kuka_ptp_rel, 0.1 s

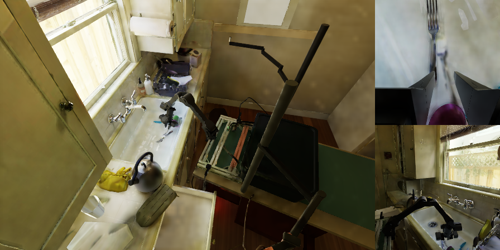R joints -17 146 92 -38 -20 -92, 423 -66 61, 7 34 -94, 97 -26 -2, 31. Camera -196 826 1250, 29 -61 -73, -90 -43 0

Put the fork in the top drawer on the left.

PTP_REL {A1 1.71, A2 -0.60, A3 -1.55, A4 1.23, A5 0.00, A6 2.14}
GRIP(30.6)
